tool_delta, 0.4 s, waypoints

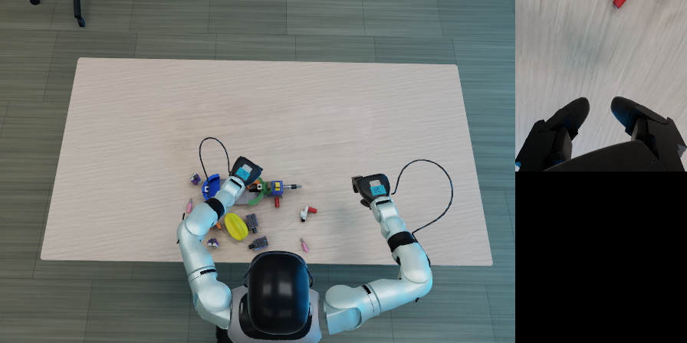R 329 1053 251, -2 100 0, -42 -1 91, 24, tips -11 66 126, -10 97 124, -47 42 56. L -17 1125 321, 1 100 4, 73 -4 68, 13, tips 10 70 125, 10 90 127, 46 40 54. Camera 1200, 1 95 30, 100 -1 0

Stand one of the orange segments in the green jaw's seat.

R500500500500500500506t500500500i500500500m500500500 L499502499500500500516t501496501i501503501
